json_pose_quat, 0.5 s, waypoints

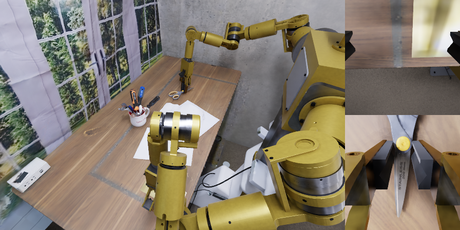R 579 -282 24, 5 8 -100, 85 -53 0, 20. L 356 484 112, 3 1 -100, -5 -100 -1, 91. Camera 193 720 781, 31 -66 -68, -91 -42 -1
{"right": {"position": [0.579, -0.282, 0.024], "rotation": [0.022, -0.873, -0.485, -0.042], "gripper": 0.020}, "left": {"position": [0.356, 0.484, 0.112], "rotation": [0.007, -1.000, 0.027, -0.013], "gripper": 0.091}}

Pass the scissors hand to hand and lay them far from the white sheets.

{"right": {"position": [0.562, -0.246, 0.104], "rotation": [0.022, -0.873, -0.484, -0.046], "gripper": 0.000}, "left": {"position": [0.385, 0.354, 0.132], "rotation": [-0.055, -0.945, 0.317, -0.061]}}
